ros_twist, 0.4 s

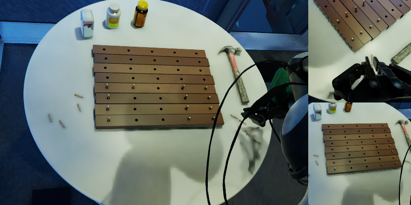R 515 -321 84, 27 38 -88, 82 -57 0, 17. Camera 105 192 850, 48 -22 -85, -6 -98 21

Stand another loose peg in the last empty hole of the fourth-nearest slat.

twist: {linear: {x: -0.008, y: -0.048, z: -0.053}, angular: {x: 0.27, y: -0.18, z: 0.05}}
gripper: {position: 0.017}
